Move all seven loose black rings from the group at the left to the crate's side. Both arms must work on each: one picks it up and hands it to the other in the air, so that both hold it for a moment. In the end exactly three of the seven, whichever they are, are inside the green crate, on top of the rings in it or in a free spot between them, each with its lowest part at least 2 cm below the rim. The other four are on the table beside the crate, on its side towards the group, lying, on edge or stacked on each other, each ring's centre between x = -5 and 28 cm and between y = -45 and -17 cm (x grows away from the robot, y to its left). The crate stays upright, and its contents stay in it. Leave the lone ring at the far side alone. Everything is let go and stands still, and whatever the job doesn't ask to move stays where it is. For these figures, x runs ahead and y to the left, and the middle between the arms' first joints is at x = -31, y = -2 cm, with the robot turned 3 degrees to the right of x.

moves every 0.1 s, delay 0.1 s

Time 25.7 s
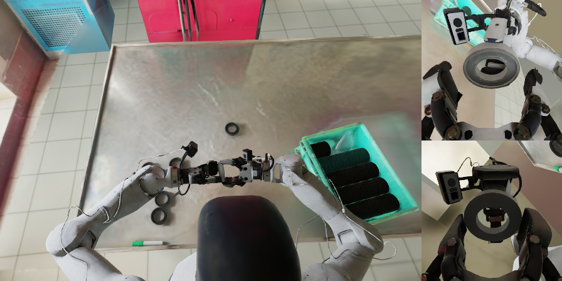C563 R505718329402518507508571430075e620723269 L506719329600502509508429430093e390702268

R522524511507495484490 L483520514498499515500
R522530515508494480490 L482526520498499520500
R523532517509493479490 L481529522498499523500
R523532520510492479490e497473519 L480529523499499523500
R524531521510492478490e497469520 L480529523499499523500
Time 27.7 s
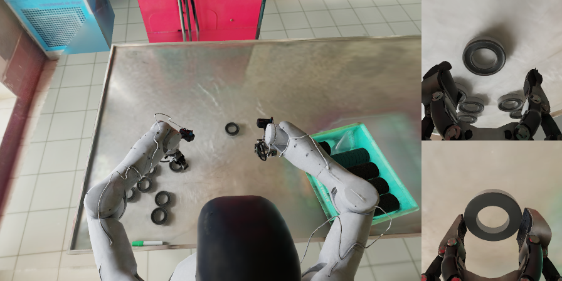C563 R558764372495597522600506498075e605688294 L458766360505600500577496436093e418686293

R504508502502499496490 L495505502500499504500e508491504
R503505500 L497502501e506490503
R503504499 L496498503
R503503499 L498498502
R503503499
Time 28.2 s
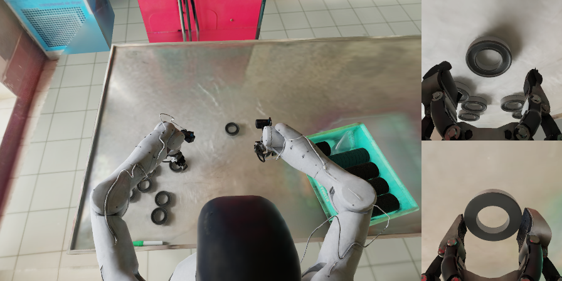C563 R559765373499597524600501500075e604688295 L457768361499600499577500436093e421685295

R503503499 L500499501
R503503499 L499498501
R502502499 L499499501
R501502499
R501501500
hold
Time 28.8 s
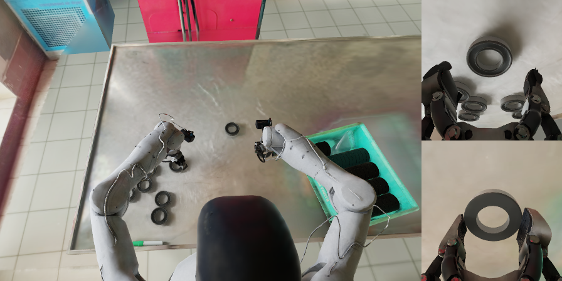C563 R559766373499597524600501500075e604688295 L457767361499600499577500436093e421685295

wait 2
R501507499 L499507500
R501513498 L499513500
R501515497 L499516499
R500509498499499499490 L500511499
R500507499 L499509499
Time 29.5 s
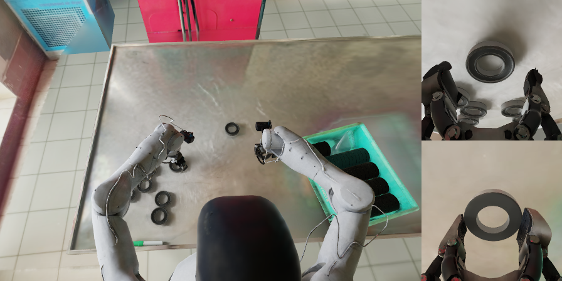C563 R560771372500597524600500500075e604690295 L456772361500600499578500437093e422686295

R499507500 L499508499e503496501
R499508499 L500509499e504496502
R499508499 L499507500
R499508500 L500507500
R499507500 L500508499
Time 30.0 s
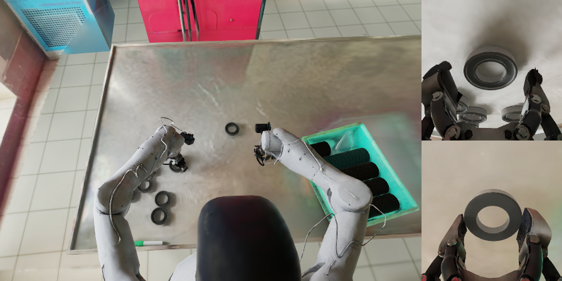C563 R560774372500597524600499501075e603691295 L456775361500600500578500437093e423686295

R498504500500500501520 L500506499500501500466
R498502500500500501520 L500504499500501500466
R499501500500500500516 L500502499500501500477
L500502499500501500486
L500502499500501500486
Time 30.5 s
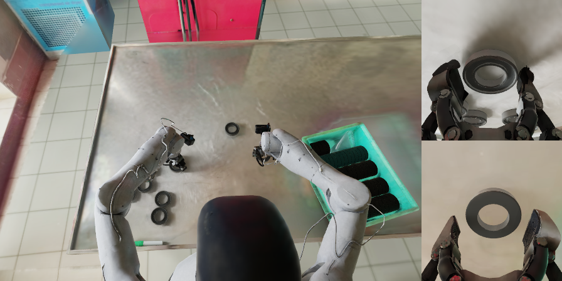C563 R560775372500597524600500501093e603692295 L456776361500600500577500437074e423687295

L500502499499501500486e502497501
L500502499e503497501
L499502499
L500502499
L500502499
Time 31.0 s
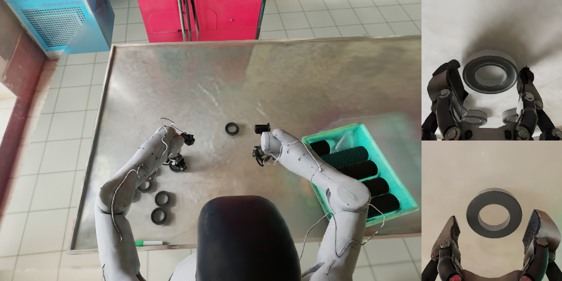C563 R560775372500597524600500501093e603692295 L456776361501600499577499436074e423686295

L500502499
L500502499
L500502499
L500502499
L500502499
R499491499499500502509 L500493499500500500490
R498481498498501504509 L501485499500500498490
R490475492495502509506 L509475497501500492490
R483475485493503514500 L517470495502500487490
R476479477490504519500 L526473490503500482490
R473481474489505521500 L531477487503500479490
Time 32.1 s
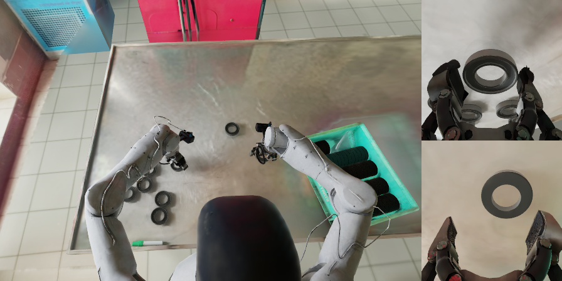C563 R554767367486598515599515496102e606691293 L461768359514599501577490437074e417682293

R470483472488505522500 L532480484502501478490
R470484471487505522500 L533481484502501478490
R472482472487505522500 L532481483502501478490
R473480473487506521500 L531479482502501478490
R473477475487506521500 L529477482502500478490
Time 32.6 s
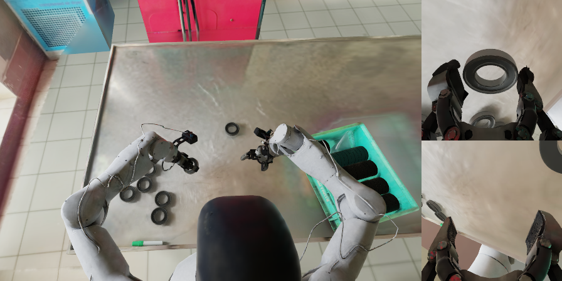C563 R539758353450587497585549480102e612695289 L477757352550586505567464435074e404684285

R474476476488505522500 L529476482502500478490
R476474477488505522500 L527475482502501478490
R477473478487505521500 L526473482502501478490e484518483
R479471479487505521500 L523472482502500478490e485518482
R480470480488505522500 L523470481502500477490
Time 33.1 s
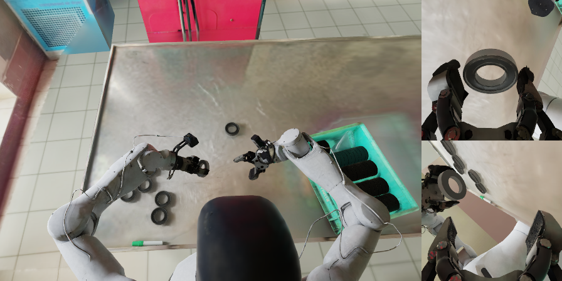C563 R524743340418555486555571457102e617703282 L492743343582557508547442433074e395690276

R483469482488506522500 L520469481502500478490
R484468483488505521500 L518468481502501478490
R485467484488505521500 L516468481502501478490
R485466485487505522500 L515468481502500478490
R483471487489505519500 L513471482502500481490
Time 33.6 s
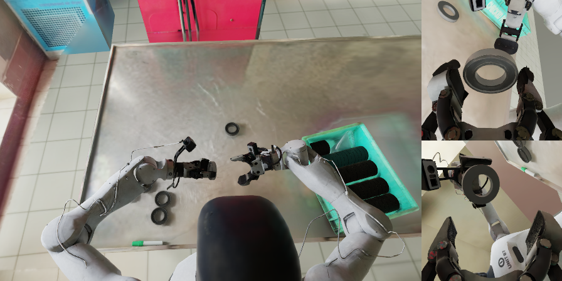C563 R516727333403520486524575438102e621709277 L500728335597524509523431431074e390695270

R481475489491504516500 L512474484502501483490e498515491
R478484491495502510500 L512481489501501488490e501515496
R476493494498500504500 L513487492501500491490
R481496496 L512493495501500495490
R488497498 L509497497
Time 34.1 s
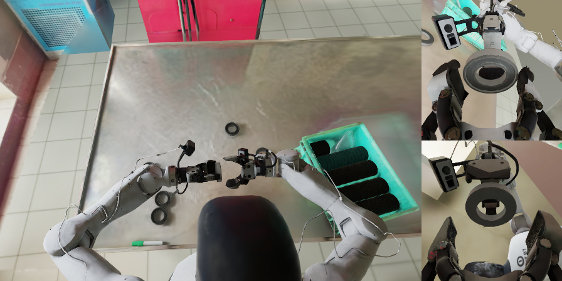C563 R506719329401501490508571430102e620714275 L506718330600501510508429430074e389700268

R495498499 L505499499
R498498499 L503499500
hold
hold
hold
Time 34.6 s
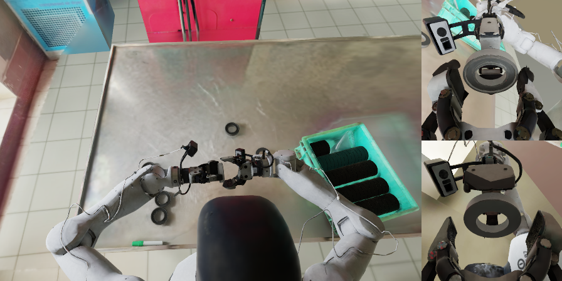C563 R504719329401500490508571430102e618715276 L508718329600500509506429430074e390701268

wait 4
R500500500500500500460
R500500500500500500460
R500500500500500500470
R500500500500500500485
R500500500500500500485
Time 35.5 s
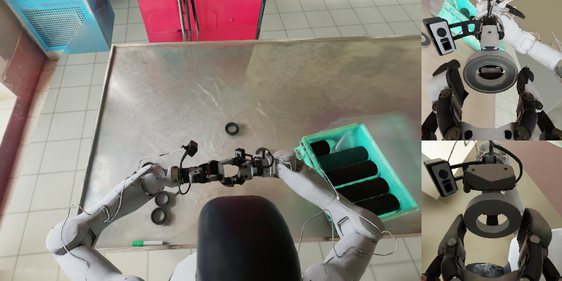C563 R504719329401500490507571430075e618715276 L508718329600500509506429429074e390701269

R500500500500500500485
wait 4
L499500500500500500521
L499500500500500500521
R508502500501499498490 L491502498499500503516
R516504501502498496490 L483504497499500505500
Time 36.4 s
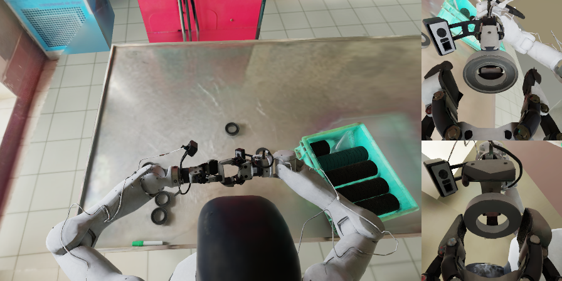C563 R504719329401500489508571430075e619715276 L507718329600500509507429430091e390701268

R520512503505497490490 L479512495498499510500
R520520503508495485490 L479521492497499515500
R521525504510493482490 L477528488496499520500
R522528506511492480490 L475531486496498523500
R523528508511492479490 L474531485496498523500
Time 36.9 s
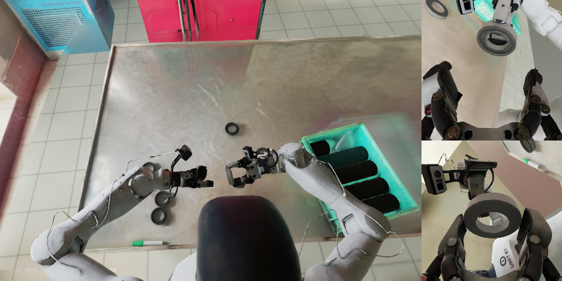C563 R514729329405525482531574441075e620709277 L496728326596526511527430434093e385695262

R523527508511491479490 L473530484496499523500
R525527510512491479490 L470530484496499523500
R527526512512491479490 L469528484496498523500e494495486
R529524513511491479490 L467527484496498523500e494497487
R530523514511491480490 L467524483496498522500
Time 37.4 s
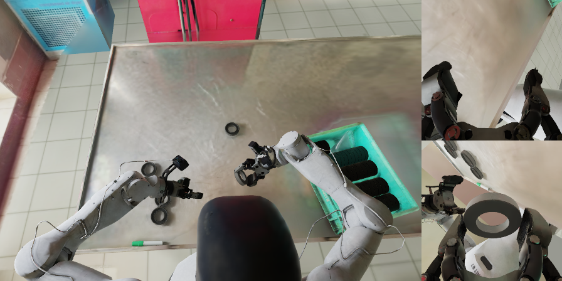C563 R529746333429566477570563465075e617700283 L479746318573568510559445441093e380690255

R532522515511491480490 L464523482496498522500
R533521516511491479490e493473509 L463522482496499522500
R534517518512491479490e492472509 L461520482495499523500
R537516520512491478490 L460518481495498523500
R537514521512492478490 L460516481496498522500
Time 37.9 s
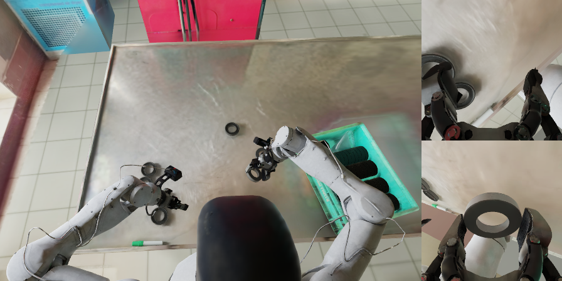C563 R546757342462591484592537489075e614690288 L459758309539592506579470447093e379687252

R535513521511492479490 L460515481496499522500
R530511518510492482490 L466513484496499520500
R525510516508493484490 L472512486496499517500
R517509512507495487490e490485506 L482511490497499513500
R510509509505496490490e490486506 L489511493498500510500
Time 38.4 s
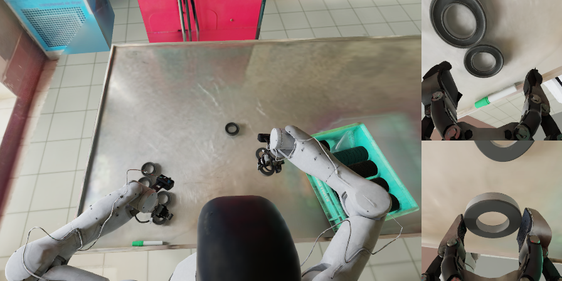C563 R559763349491599495599509503075e611684290 L443764303509600501587493450093e379686252

R506506504503497493490 L496508496498500507500
R503505503502498496490 L499506497499500504500
R501502502 L499503500
hold
hold
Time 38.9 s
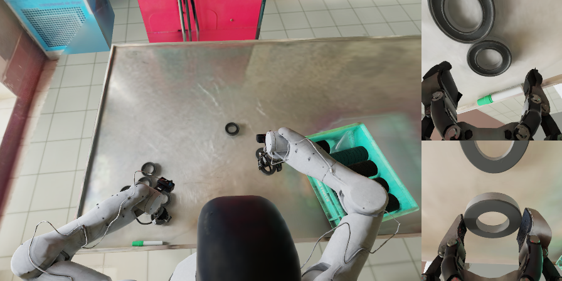C563 R561766351499600499600501508075e608682292 L441767302500600500587500451093e380687255

hold
R502508500 L499508499
R503514499501500499490 L499514499
R503516498 L499516498
R502510498 L499510498
R502508499 L499508499
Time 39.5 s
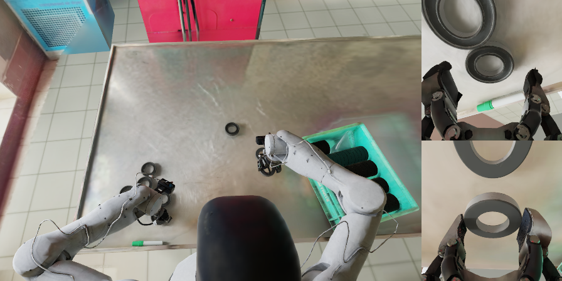C563 R562770351500600500600500508075e608683292 L441771302500600500587500451093e381688256

R501508500 L500508499
R501509500 L500509499e502496504
R501508500 L500509499e502495505
R501508500e497499502 L498507500
R501508500e496499502 L499507500
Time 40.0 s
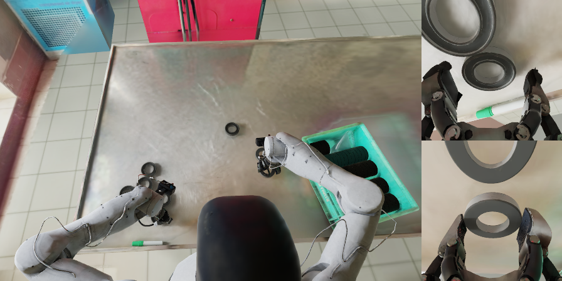C563 R562775351500600500600500507075e608685292 L441776301500600500587500450093e381688257

R501504500500500499520 L500505500499500500467
R500501501500500499520 L500503499499500500467
R500500501500500500516 L500501499500500500477
L500501498500500500484
L500501498499500500484
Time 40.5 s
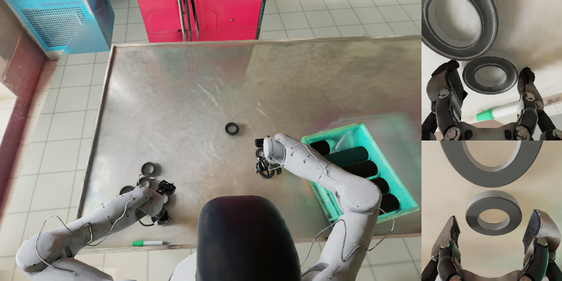C563 R562776351501600500600499508093e607684293 L441776302500600500587500451076e381688257

L500501498499500500484
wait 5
R499491499499501501508 L500492499500500499490
R498482498499501502508 L501484499500500498490
R490475494496503508506 L510474507503501492490
R482474489493506513500 L519468514505501487490
R475477485492508517500 L529471519506501483490
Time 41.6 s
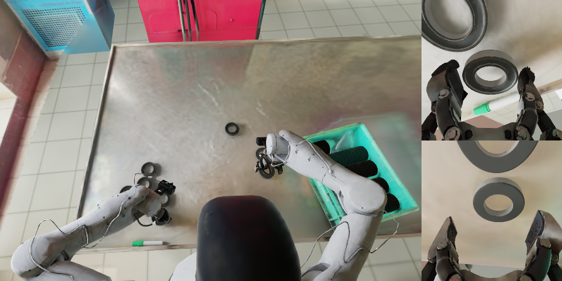C563 R559769348493600495600508504101e609683291 L443771301508600499586493450076e380687255

R471480483491508519500 L536475521506501480490
R469483481489508520500 L538478522506501479490
R469484481489508520500 L537480521506501479490
R470482483489509520500 L536479520506501479490
R471481484489509520500 L536478520505502479490
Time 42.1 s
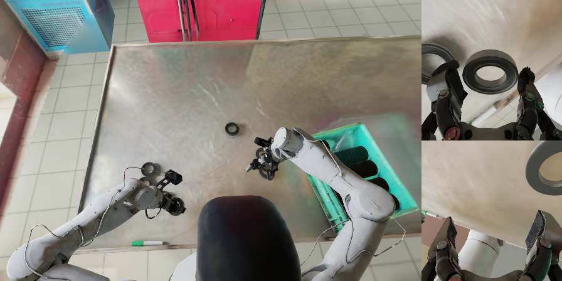C563 R544758340457589483590541485102e614687288 L463760309543590506577466446076e379687253

R471479485489509520500 L535476520505502479490
R472478486489508520500 L534475519505501478490
R474476487489508520500 L533473518506501478490
R475475489489508520500 L531472517505501479490
R477473490489508520500 L530469517505501479490e504515507
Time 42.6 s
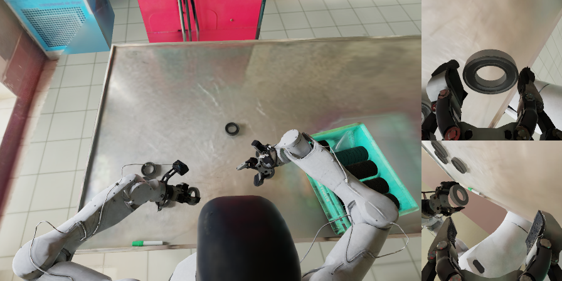C563 R529746334426563477566565463102e618694283 L481748317575566509557444441076e381690255

R478472491489508520500 L529468517505501479490e505517508
R480471492489509520500 L527467516505501478490
R481471493489508519500 L525467515505502478490
R482471494489508519500 L523466515505502478490
R482470495489508520500 L522465515505501478490
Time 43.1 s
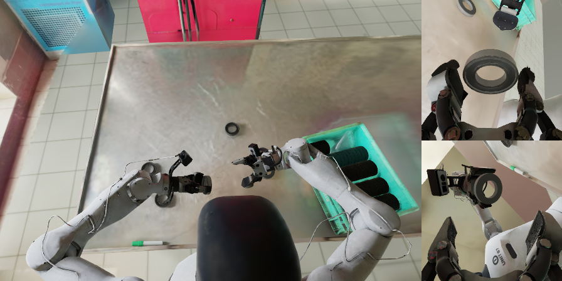C563 R518730331406527482533574441102e622700279 L495732323594532510530431434076e384696260

R481474496491507518500 L519468513505501481490
R478478496492506515500 L517471511504501483490
R476488495495503508500 L516478510503500488490
R474496493498500503500 L515484508502500492490
R480498495 L512490504502500496490e508510506
